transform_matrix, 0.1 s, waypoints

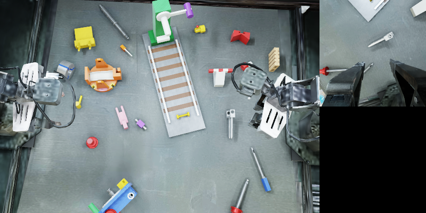R -3 -226 184, 0 32 -95, 90 -41 -14, 38. L -15 259 211, -1 -47 -88, 100 1 -1, 65. Camera -184 7 948, 25 1 -97, 5 -100 1
right matrix: 0.434 0.901 -0.002 -0.003 0.854 -0.411 0.319 -0.226 0.287 -0.140 -0.948 0.184; gripper: 0.038
left matrix: -0.012 1.000 -0.009 -0.015 0.883 0.007 -0.470 0.259 -0.470 -0.014 -0.883 0.211; gripper: 0.065

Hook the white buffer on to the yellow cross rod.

right matrix: 0.640 0.769 -0.016 0.005 0.747 -0.617 0.248 -0.217 0.180 -0.170 -0.969 0.173
left matrix: -0.009 1.000 -0.009 -0.015 0.877 0.003 -0.480 0.254 -0.480 -0.012 -0.877 0.217
